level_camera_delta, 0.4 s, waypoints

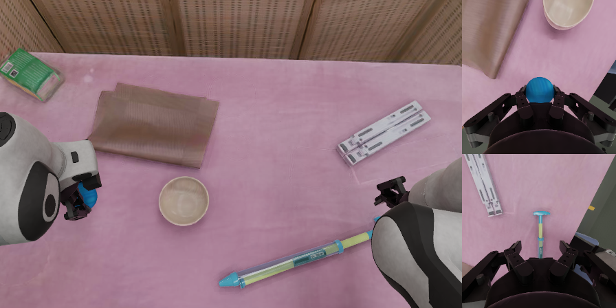R 323 667 122, 0 100 0, 32 0 -95, 85. L -313 745 195, 0 100 0, 34 0 -94, 53. Camera 863, 2 93 37, 100 -2 0

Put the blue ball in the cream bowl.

R500500500500500500501 L658499506500500500460
